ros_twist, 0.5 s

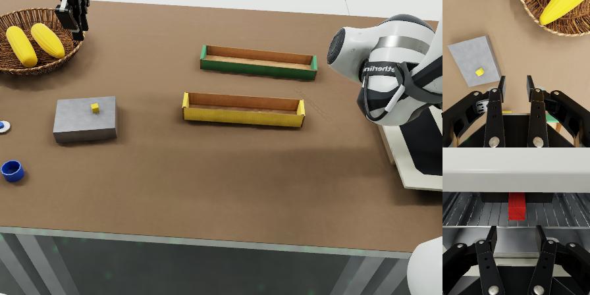R 436 -541 119, 4 -92 -39, -100 -4 1, 55. L 559 286 171, 0 0 -100, 100 -5 0, 35. Camera -246 -17 721, 66 -1 -75, 3 -100 4

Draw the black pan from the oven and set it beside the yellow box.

right_twist: {linear: {x: 0.002, y: -0.078, z: 0.001}, angular: {x: 0.00, y: 0.00, z: 0.00}}
right_gripper: {position: 0.055}
left_twist: {linear: {x: 0.000, y: 0.000, z: 0.000}, angular: {x: 0.00, y: 0.00, z: 0.00}}
left_gripper: {position: 0.036}
